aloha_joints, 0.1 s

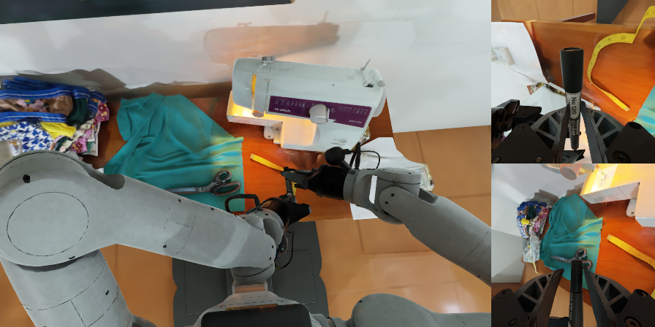R joints -52 5 29 -133 129 26 -2, 327 -115 192, 36 74 -57, 18 -65 -73, 31. L joints 142 84 -147 -136 -19 40 -18, 264 -118 183, 42 -45 -79, 4 87 -48, 16. Camera 176 0 929, 24 -2 -97, -9 -100 0
[2.479, 1.461, -2.560, -2.375, -0.340, 0.697, -0.310, 0.19, -0.900, 0.087, 0.510, -2.316, 2.246, 0.461, -0.034, 0.38]

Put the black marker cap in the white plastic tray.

[2.479, 1.461, -2.560, -2.375, -0.340, 0.697, -0.310, 0.00, -0.915, 0.086, 0.522, -2.315, 2.241, 0.453, -0.035, 0.39]
